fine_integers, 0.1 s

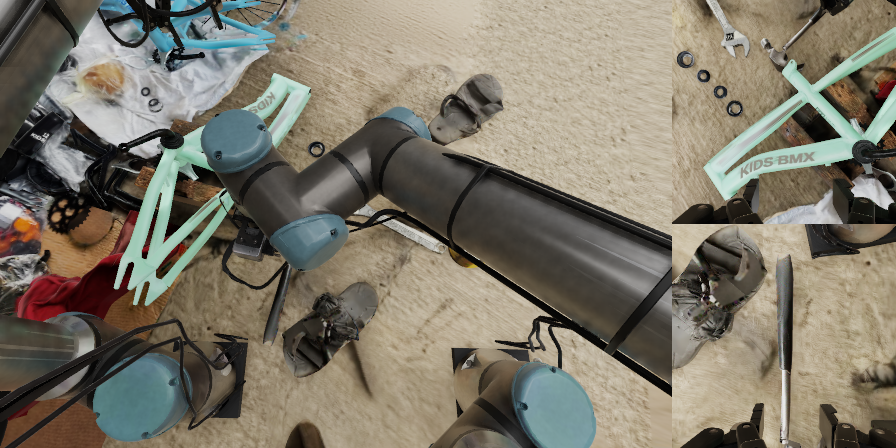R 270 129 149, -6 1 -100, 21 98 0, 50. L 542 241 381, 0 0 -100, -54 84 0, 64. Camera 86 7 762, 33 2 -94, 2 -100 -1
27035,12933,14857,-3228,-30588,-60,5042,54180,24118,38138,-8828,30109,17,6408

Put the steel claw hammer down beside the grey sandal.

done
